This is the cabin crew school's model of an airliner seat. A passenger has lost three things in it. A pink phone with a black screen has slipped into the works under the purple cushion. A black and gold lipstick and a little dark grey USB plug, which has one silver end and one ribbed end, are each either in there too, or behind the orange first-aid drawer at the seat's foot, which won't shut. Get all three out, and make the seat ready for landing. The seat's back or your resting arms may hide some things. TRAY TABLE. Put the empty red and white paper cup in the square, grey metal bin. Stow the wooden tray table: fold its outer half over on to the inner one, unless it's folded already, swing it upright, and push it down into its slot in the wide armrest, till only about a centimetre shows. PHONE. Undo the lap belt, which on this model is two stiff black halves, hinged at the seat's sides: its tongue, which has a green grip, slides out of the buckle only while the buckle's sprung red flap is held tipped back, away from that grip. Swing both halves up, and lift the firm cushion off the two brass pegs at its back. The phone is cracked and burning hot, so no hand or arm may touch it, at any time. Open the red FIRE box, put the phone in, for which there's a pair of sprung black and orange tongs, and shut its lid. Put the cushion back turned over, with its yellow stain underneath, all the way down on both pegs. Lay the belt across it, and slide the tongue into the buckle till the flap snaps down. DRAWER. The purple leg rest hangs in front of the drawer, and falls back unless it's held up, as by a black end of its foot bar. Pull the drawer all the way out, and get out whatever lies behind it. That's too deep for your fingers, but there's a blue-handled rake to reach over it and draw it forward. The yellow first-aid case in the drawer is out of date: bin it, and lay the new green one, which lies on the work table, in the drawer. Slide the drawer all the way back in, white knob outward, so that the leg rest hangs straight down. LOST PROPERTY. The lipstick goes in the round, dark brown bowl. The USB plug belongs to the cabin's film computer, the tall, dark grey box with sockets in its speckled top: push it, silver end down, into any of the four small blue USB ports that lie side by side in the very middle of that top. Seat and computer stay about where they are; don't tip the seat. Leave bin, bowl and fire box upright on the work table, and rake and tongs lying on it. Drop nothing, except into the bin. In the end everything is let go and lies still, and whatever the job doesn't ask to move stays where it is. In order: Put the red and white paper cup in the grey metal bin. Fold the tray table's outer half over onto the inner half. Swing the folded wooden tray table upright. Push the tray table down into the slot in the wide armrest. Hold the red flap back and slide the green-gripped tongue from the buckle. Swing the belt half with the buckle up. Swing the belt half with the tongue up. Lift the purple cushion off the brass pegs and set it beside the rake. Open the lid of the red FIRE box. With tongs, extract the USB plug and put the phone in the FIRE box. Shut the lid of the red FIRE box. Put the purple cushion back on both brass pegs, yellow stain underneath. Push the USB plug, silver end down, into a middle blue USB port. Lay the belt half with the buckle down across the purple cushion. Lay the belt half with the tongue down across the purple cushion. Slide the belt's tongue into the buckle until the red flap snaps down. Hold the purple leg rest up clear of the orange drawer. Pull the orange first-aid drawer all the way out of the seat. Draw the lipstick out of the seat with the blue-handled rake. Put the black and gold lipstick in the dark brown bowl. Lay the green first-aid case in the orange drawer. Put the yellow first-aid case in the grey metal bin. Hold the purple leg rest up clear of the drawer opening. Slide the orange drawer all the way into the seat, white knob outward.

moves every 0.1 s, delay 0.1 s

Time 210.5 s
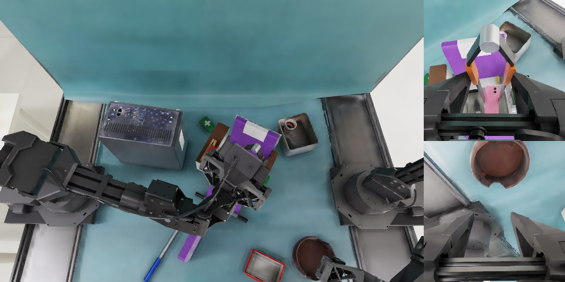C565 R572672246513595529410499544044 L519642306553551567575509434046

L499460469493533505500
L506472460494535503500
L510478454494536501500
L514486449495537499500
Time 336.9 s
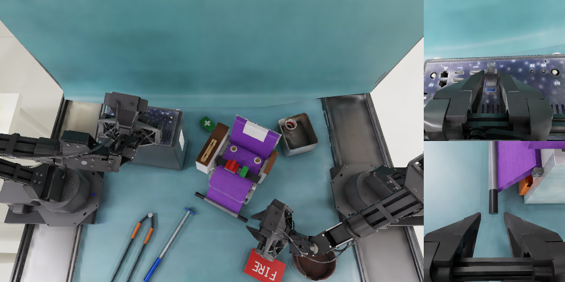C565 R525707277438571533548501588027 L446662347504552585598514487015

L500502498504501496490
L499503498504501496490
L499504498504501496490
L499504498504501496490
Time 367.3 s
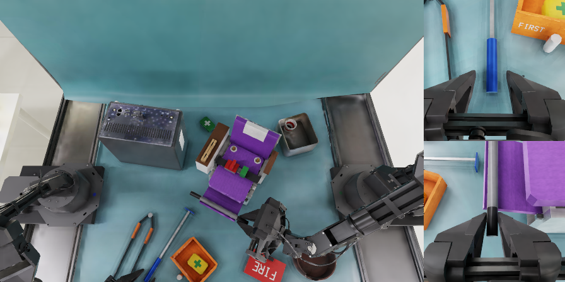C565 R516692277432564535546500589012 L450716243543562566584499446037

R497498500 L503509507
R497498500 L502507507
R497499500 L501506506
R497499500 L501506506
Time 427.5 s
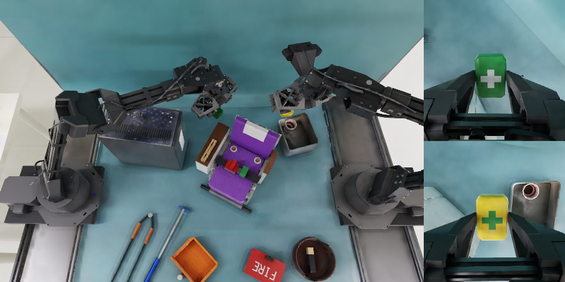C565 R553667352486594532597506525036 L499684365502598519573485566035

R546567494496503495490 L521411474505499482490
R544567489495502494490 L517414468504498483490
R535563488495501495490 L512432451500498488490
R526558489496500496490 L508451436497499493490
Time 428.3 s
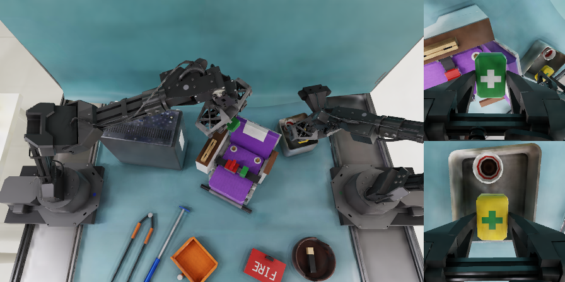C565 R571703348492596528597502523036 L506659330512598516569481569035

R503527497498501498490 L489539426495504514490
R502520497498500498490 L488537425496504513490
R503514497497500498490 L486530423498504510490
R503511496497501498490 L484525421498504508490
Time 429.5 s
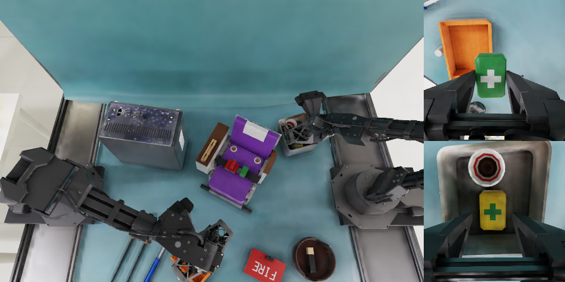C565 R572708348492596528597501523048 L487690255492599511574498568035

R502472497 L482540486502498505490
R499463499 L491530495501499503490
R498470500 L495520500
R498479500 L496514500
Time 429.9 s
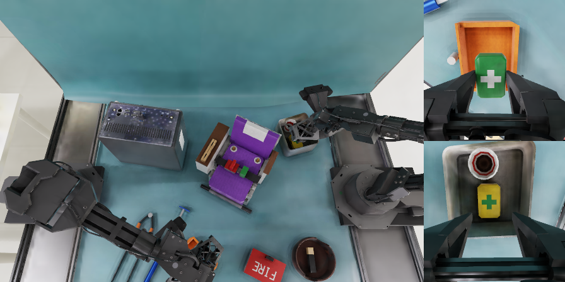C565 R573696347494596527598500522048 L483701251489599512573499569035

R497491501 L496509501
R497497501 L496506501
R497500501 L497504501
R497501501 L496504501
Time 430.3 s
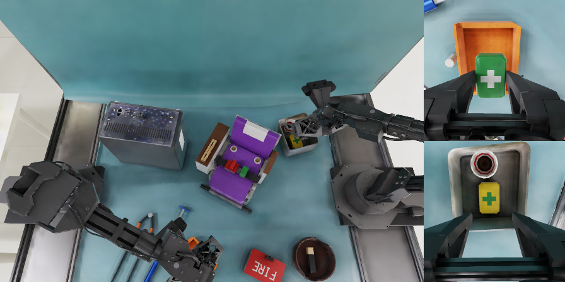C565 R573694347494596526598500522048 L483702251489599512573499569035

R497501501 L496503501
R497501502 L496503501
R497501502 L496503501
R497501502 L497503501
R497501502 L498502500
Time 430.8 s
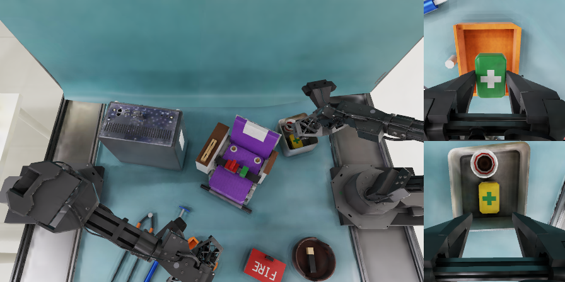C565 R573694347494596526598500522048 L483703252488599513572500569035

R497502501 L498501500
R498503501 L498501500
R499503501 L498501500
R499503501 L498501500
R499503501 L498501500
R499503501 L498501500
R498503501 L499501500
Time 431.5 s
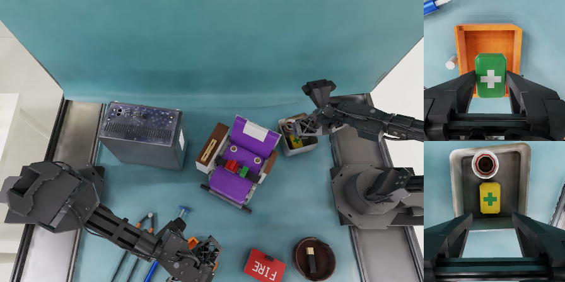C565 R573693347494596526598500522048 L483703252488598513572500569035

R499502500
hold
hold
hold
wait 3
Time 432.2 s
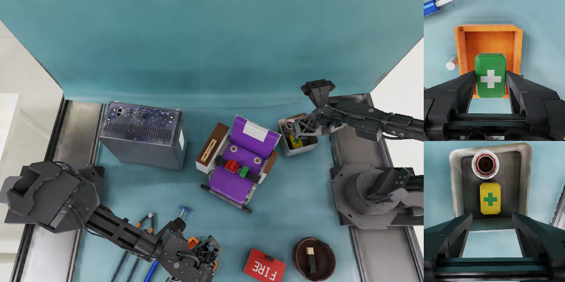C565 R573694347494597526598500522048 L482703252488598513572500569035

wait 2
R498490496504497501500 L500503500
R497480491507495501500 L500506499
R490464473513488503500 L501514498500499500490
R484454458518483504500 L501520498
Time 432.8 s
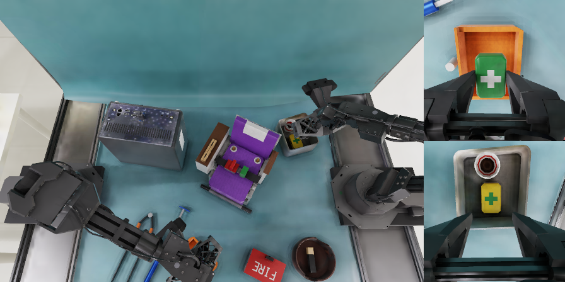C565 R571687345492594533597500526048 L482705252487598513572500569035

R475471442519476502494 L500525498
R470493436518472500494 L500526499
R467516435516471498493 L500522499
R468530437515472497500 L500518500
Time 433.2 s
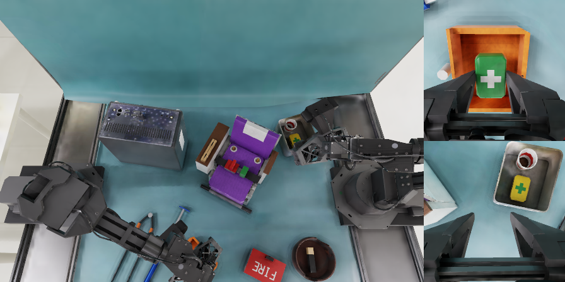C565 R559681323476585547585495553041 L483714251487598513572500570035

R470540440514473499495 L500512499
R471543442512473501500 L500507499
R471545445508475503500 L500504500
R469544448505477505500 L500502499
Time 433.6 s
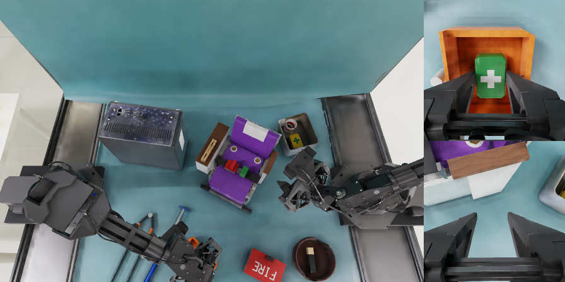C565 R546694302459578547566489575037 L482717251487598513572500570035

R471540457501481505495
R472535464497484505495
R475526472495488504500 L500500499500499499514
R478520477495491503500 L500500499500499499508
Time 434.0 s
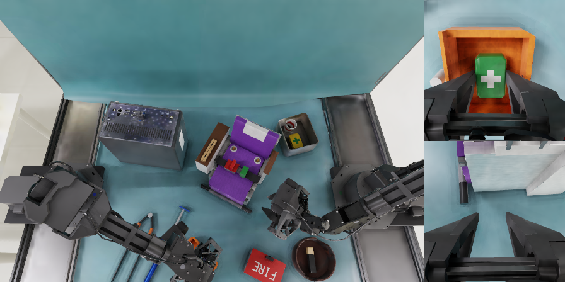C565 R535707288446577536551496586032 L482717251487598513571500570038

R484512485496494502500
R489508491497496501500
R495503497
hold
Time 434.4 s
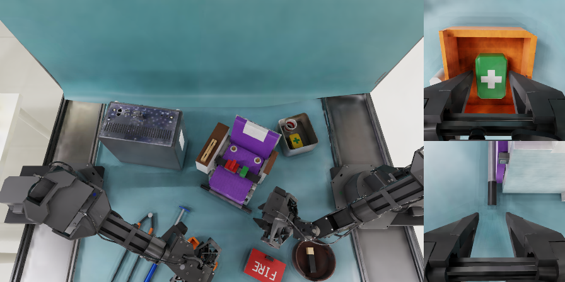C565 R531711284443577529546500589032 L482717251488598513571500571043

L500494500
L501487500
R501499502 L501474500
R501499502 L502461499
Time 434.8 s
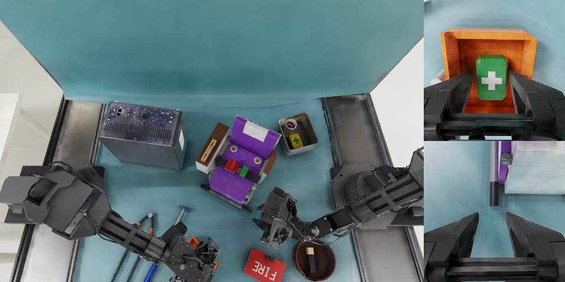C565 R531711283443577528546501589032 L481716252486598514571501571043

R501499502 L502455497502504498500
R501499502 L501456496504508498500
R501499502 L494469493511518498500
R501499502 L489478491517527498500
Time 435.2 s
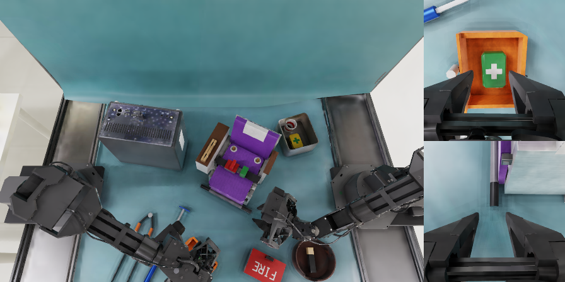C565 R531711284443577529546501589032 L480705252487597522576496564043

L486486488522533498500
L486490487525536498500
L487495489527536498500
L487500491528535499500
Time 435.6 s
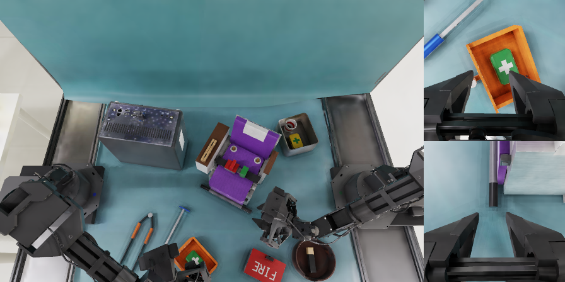C565 R531711284443577529546500589032 L474701247505587550595481524043

L488503491530535500495
L490503490531535499495
L492503490532535499500
L494502489532534499500
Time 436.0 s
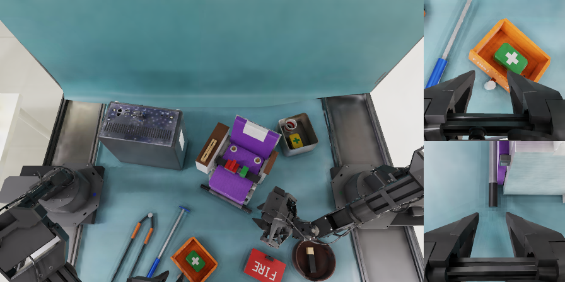C565 R531710284443577529546500589032 L470702242532565569595480475039

L497502489532533498500
L499502487533533497500
L500501489528527497500
L501500491522520498500
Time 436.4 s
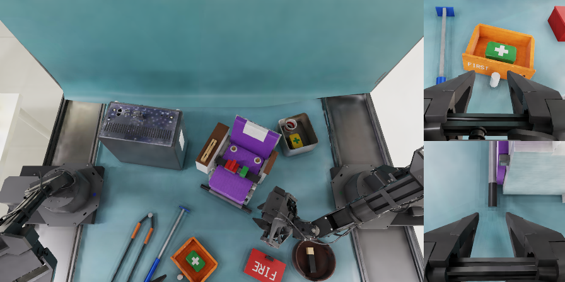C565 R531710284443577529546500589032 L468703237561538570577494436039

L502499497513511499500
L503500500507505499500
L503499502504501499500
L503500503
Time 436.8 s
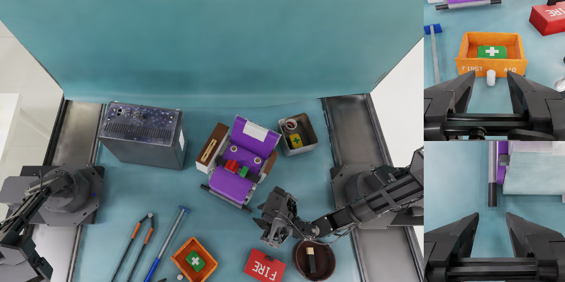C565 R531710284443577529546500589032 L469703236568530567570499429039

L502500503
L502499502
L502499502
L502499502
L502499502
L502499502
L502499502
L502499502
L502499502
L502500502
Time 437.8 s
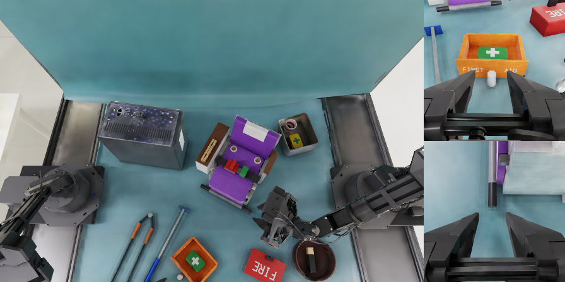C565 R531710284443577529546500589032 L469703236568529567570500429039

L502500501
hold
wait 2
R497503502
R494505503
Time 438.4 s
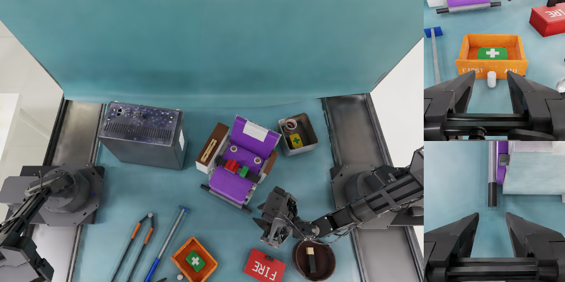C565 R531710284443577529546501589032 L469703236568528567570501429039

R490510505
R485513506
R483514505
R483513503
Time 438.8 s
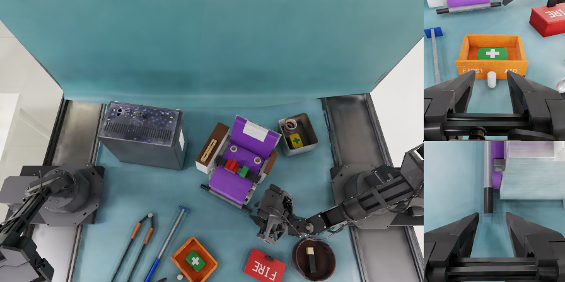C565 R528715287444577529547500588032 L469703236568528568570501429039

R487510501
R489506500
R492503499
R494501498
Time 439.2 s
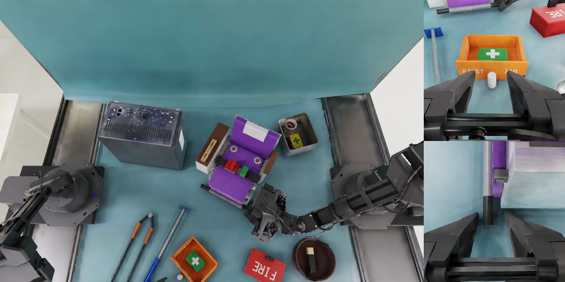C565 R525717288444577529546500589032 L469703236568528568570501429039

R495500497
R495499497
R496500497
R496500497
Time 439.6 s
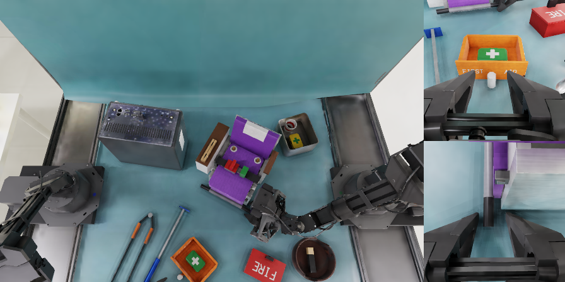C565 R525718288444577529546500589032 L469703236568528568570500429039

R496500498
R496500498
R496500498
R496499498
R496500498
R496499498
R497499498
R497500498
R497500498
R497500498
R497499498
R497498498
R498499499
hold
R498499499
R498499499
R498499499
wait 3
R500500500500500500476
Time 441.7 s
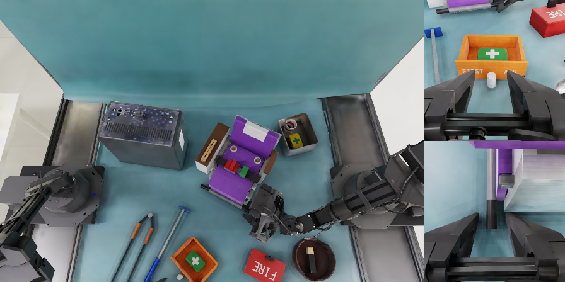C565 R524717288443577529546501589032 L469703236568528568570500429039

R500500499500500500476
R498499496500500500488
R496499492
R492494485501500501500
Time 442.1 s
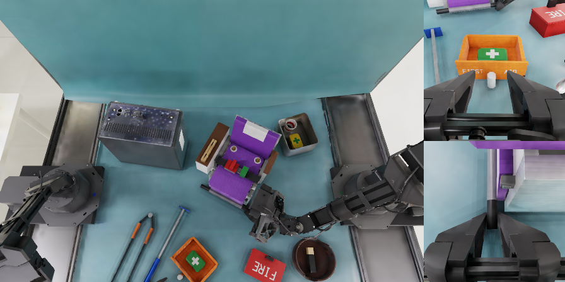C565 R524717287444577529547501588011 L469703236568528568570500429039

R488489478501499503500
R486483474502499505500
R485478472502499506500
R487472475503498507505
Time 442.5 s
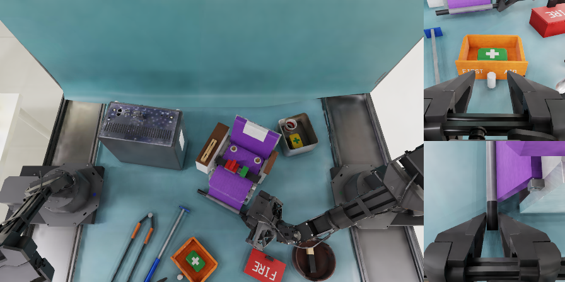C565 R520714281442575532548500588012 L469703236568528568570500429039

R489469479503498507500
R491465483503499508500
R493461486502499508500
R496459492502499507500
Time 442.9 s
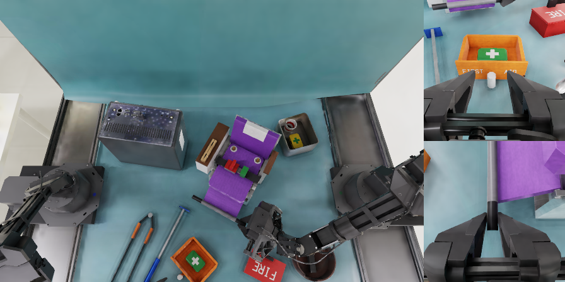C565 R517706276437570534547499588012 L469703236568528568570500429039

R498458497501500507500
R500465500501500505500
R501472503500500504500
R501481502
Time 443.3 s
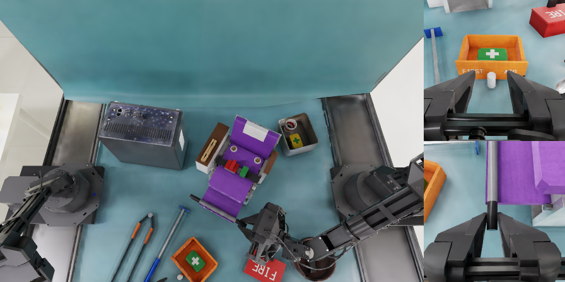C565 R517696275433566535546500589012 L469703236568528568570500429039

R500488501
R500492500
R500493500
R500493499
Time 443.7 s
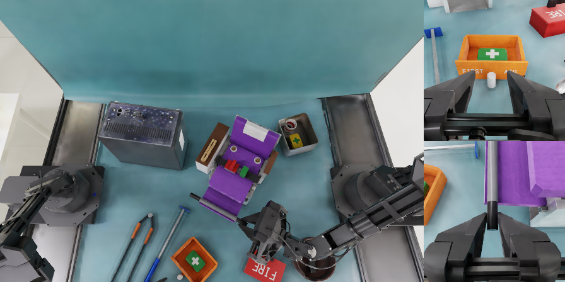C565 R517695275433565535547500588012 L469703236568528568570500429039

R500493500
R500493500
R500493500
R500493500
R500493500
R500493499
R499495499
R500497500
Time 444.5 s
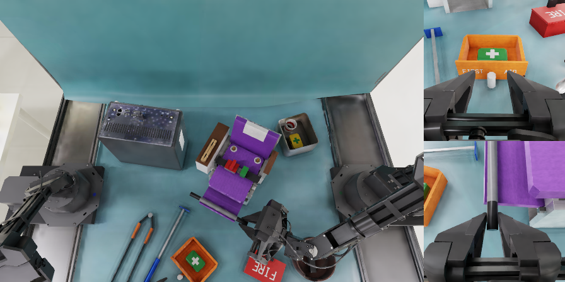C565 R517694276433565535547501588012 L469703236568528568570500429039

R499497499
R499497498
R499498498
R499498499
R501499501 L502504503
R503500503 L504508505
R503500502 L510516510500501501500
R502501501 L514523516
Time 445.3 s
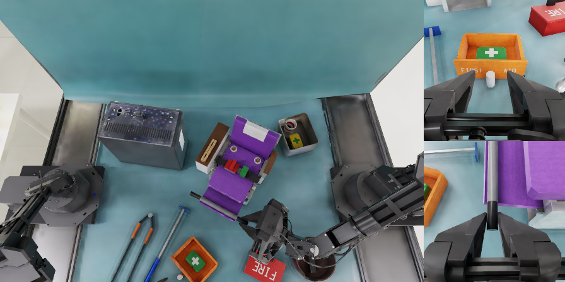C565 R517693276432564535546501589012 L470705237569529567570500428039

R502502501 L513524517
R502502501 L510522515
R502502501 L506516510
R502502501 L504512506
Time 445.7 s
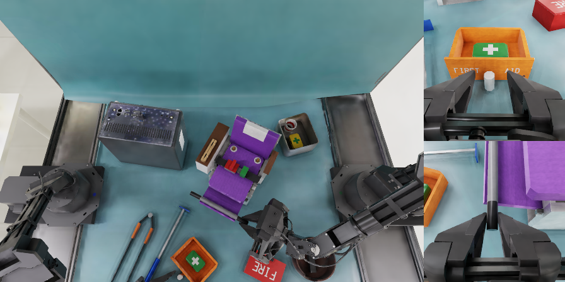C565 R517693276432564535546501589012 L474712241568530567570501428039

R502502501 L502508505
R502503501 L501504504
R501503501 L501502504
R501503501 L501502504
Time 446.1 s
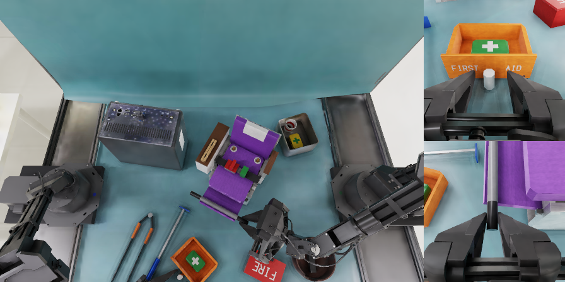C565 R517692276431564535546501589012 L475713241569529567569501428039

R502503500 L501502504
R502503500 L500502503
R502503501 L500502503
R502503501 L500502503
R501502501 L500502503
R501502500 L500502503
R501502500 L500502503
R501502501 L500502503
R502503501 L500501503
R501502500 L500500503
R501502501 L500500502
R501502500
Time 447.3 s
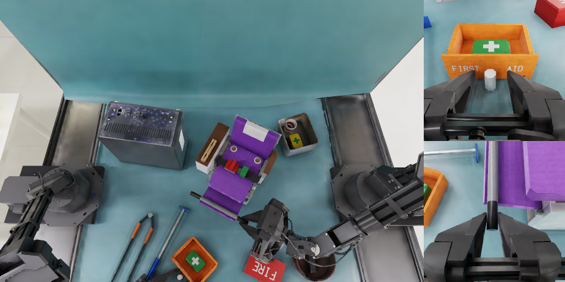C565 R517692276431564535546501589012 L475714242568529567570501428039

R501502501
R502503501
R501502500
R501502501
R502503501
R501502501
R501502501
R501502501
R501503501
R501502500 L500500500500500500468
R501502500 L500500500500500500468
R501502501 L500496500500500500482
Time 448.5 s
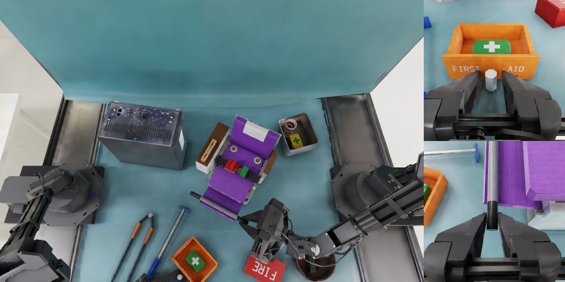C565 R517692276431564535546501589012 L475714242568529567570501428013

R501502501 L500492499500500500494
R501502501 L503485504500499500494
R501502501 L505479508499498500495
R501502500 L514481520499494499490
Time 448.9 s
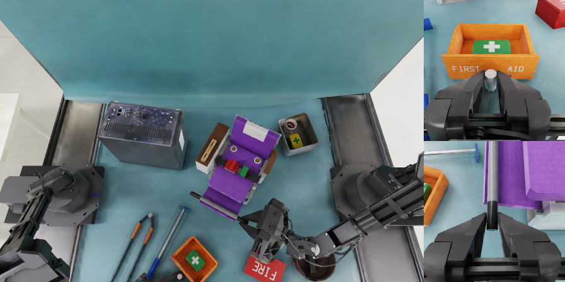C565 R517692276431564535546501589012 L475712243568529567570502429013

R501502500 L520487530499491499490
R501502500 L524493537500490500490
R501502501 L525493539500490500490
R501502501 L524494536499491499490
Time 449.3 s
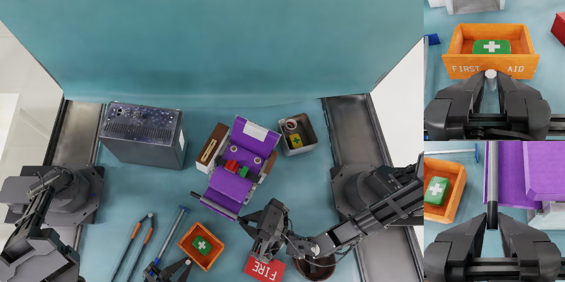C565 R517692276431564535546501589012 L482710256559529575578502438013

R501502500 L523495533499492499490
R501502500 L521496528499493499490
R501502500 L520497524499493499490
R501502501 L519499520499494499490
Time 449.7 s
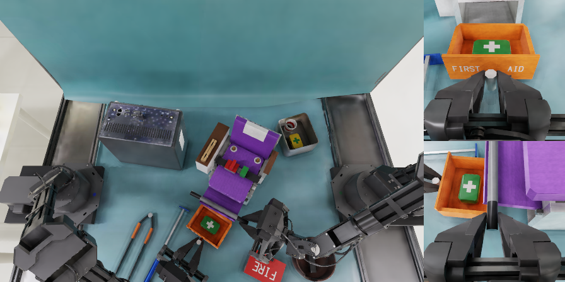C565 R517692276431564535546501589012 L489710268551529581584501446013

R501502500 L517502520500495500490
R501502500 L515502516500496500490
R501502500 L513502512500497500490
R501502500 L509500504
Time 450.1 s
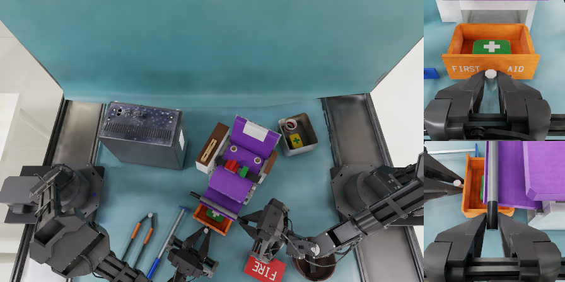C565 R517692276431564534546501589012 L493711275546529584588501452013

R501502501 L505499500
R501502500 L504498497
R501502500 L504498496
R501502500 L504498496
R501502500 L504498496
R501502500 L503499497
R501502501 L503499497
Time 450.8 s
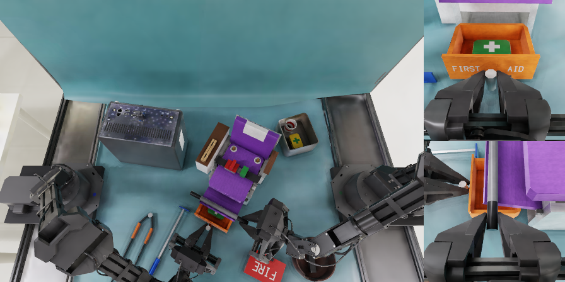C565 R517692276431564534546501589012 L494711276545529584588501452013

R501502500 L502499497
R501502500 L502499497
R501502500 L502499497
L502499497
R501502500 L502499497
R501502500 L502499497
R501502500 L502499497
L502499498
L501499498
R501502500
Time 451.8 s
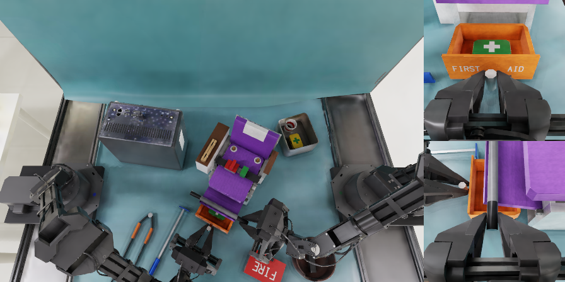C565 R517692276431564534546501589012 L495711275546529584588501452013

R501502500 L501500498
R501502500 L501500498
hold
R501502500
R501502500 L501499502
R501502500 L502500504500499500490
L503500507
R501502500 L503500509501499499490
R501502500 L504500510
R501502500 L503500510502499499490
R501502500 L502501508
